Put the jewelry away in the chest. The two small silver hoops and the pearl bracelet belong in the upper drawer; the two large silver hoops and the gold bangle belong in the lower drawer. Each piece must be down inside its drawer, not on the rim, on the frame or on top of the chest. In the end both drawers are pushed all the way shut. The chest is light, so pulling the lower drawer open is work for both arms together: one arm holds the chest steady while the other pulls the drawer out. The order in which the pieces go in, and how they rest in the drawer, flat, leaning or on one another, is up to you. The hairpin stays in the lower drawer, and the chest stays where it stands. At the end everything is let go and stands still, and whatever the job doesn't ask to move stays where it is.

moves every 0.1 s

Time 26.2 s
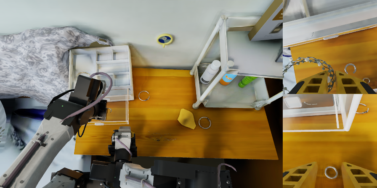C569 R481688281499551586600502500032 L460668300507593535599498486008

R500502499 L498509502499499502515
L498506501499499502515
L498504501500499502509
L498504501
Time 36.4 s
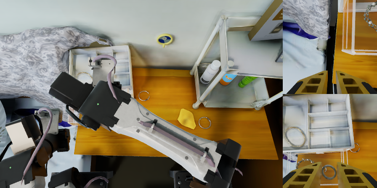C569 R473632307497577563600503502019 L430665276497589545600499507010

R485557508492495495500
R491568503492497493500
R494573501492498492500
R498566499492498492500
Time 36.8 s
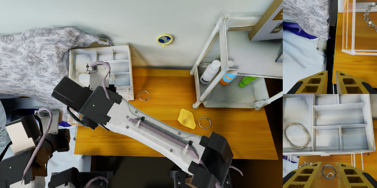C569 R468643309494578563600504504019 L430665276497589545600499507010

R499560497492498493500
R499555496493499494500
R500551496493499493500
R501550496493499493500
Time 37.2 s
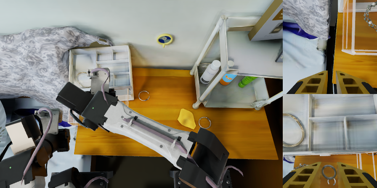C569 R466654310495578562600503504019 L430665276497589545600499507010

R501546496494499494500
R502543495494499494500
R503541494494499494500
R502539494494499494500
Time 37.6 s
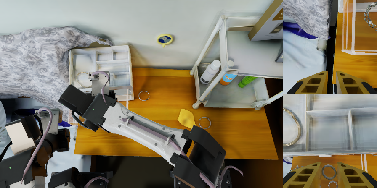C569 R466658310495578562600503504019 L430665276497589545600499507010

R502538494494499494500
R502538494494499494500
R503538493494499494500
R503536493494499494500
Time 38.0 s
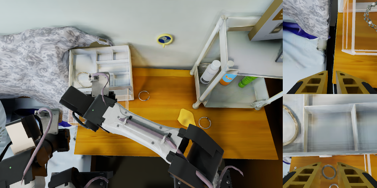C569 R465661310495578562600503504019 L430665276497589545600499507010

R503533493494499494515
R503531493494499494515
R504530493494499494509
R503529493494499495500
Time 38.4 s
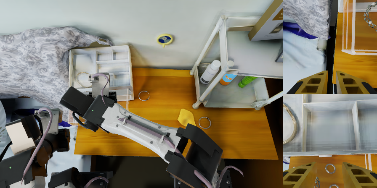C569 R465662310496579562600502504033 L430665276497589545600499507010

R504529493494499495500
R503525493495499496500
R501515495496499498500
R499505498
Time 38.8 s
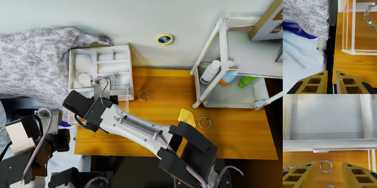C569 R466669308499582558600498505033 L430665276497589545600499507010

hold
hold
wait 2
R500494501
R500489501
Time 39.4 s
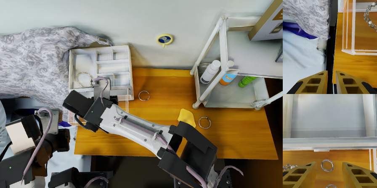C569 R466669308499582557600497506033 L430665276497589545600499507010

R500481501 L512503502506500501500
R498471502 L524506505513500502500
R497458502499501503500 L531512505516499502500
R500449501497500503500 L529519500514495500500
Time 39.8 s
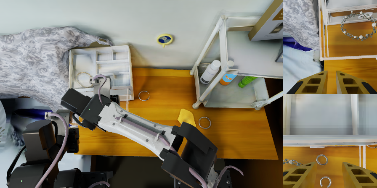C569 R468664306503584553600493506033 L440664279501581559600501498010

R500443502495501505495 L518520498510491499500
R502442503494501506495 L509517499508488500500
R503444504494501506495 L503515501507488501500
R506455518493501506495 L502515501507489501500
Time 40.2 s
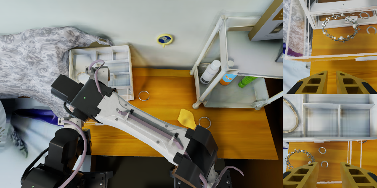C569 R469648305502588547600495506027 L447667279502574567600499499010

R507466530492501504495 L502514501508490502500
R505483527494500502495 L498512501506491502500
R503496527495498502495 L492510510504491502500
R503501527494497501495 L488509519502492502500
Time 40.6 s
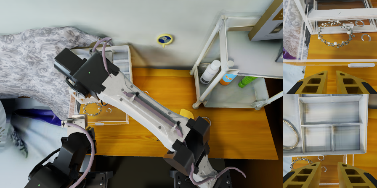C569 R471643314501592540600497504020 L449666282499568573600496505010

R502503526494497501495 L488513527498495503500
R504505527495498501500 L490519531495500504500
R503503517496497501500 L494520521494503505500
R501500513497497501500 L496519521493505504500
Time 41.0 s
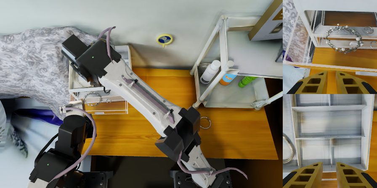C569 R472647320501594534600497505017 L447667293494568573599497511010

R501499512498498501500 L497513525496505503500
R502499513 L497510526496504502500
R503498510 L499504524498505502500
R504496507 L499497523501504501500
